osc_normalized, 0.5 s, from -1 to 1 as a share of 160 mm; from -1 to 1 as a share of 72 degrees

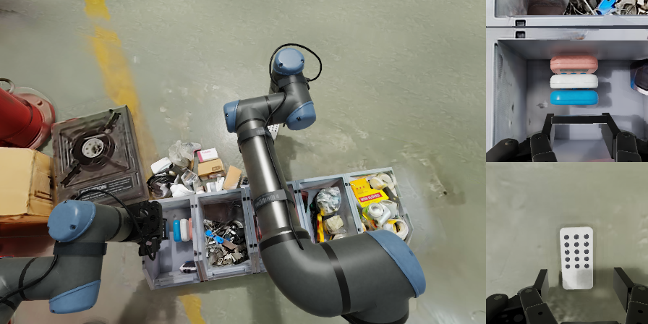R 813 -53 62, 1 0 -100, -4 -100 0, 63. L 363 187 118, 11 -27 -96, -92 -38 0, 47. Camera 339 -56 912, 33 8 -94, 24 -97 0

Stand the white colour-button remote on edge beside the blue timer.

[0.002, 0.001, -0.209, 0.001, 0.001, 0.003, -0.45, 0.013, -0.027, -0.200, -0.002, -0.003, 0.000, 0.84]
